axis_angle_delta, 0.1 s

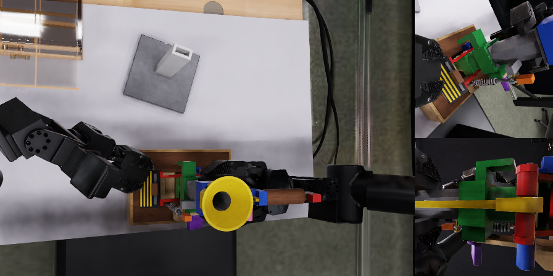R 221 13 264, 1 98 21, -100 1 -2, 38. L 252 102 160, -30 -73 -61, -85 49 -17, 0. Camera 292 202 876, 4 -30 -95, -1 -95 30

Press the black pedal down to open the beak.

right position: 0.0 -0.1 -0.4; rotation: -0.99 0.15 0.00 0.8; gripper: 0.0
left position: -0.1 0.4 -1.3; rotation: -0.97 0.20 0.16 3.4
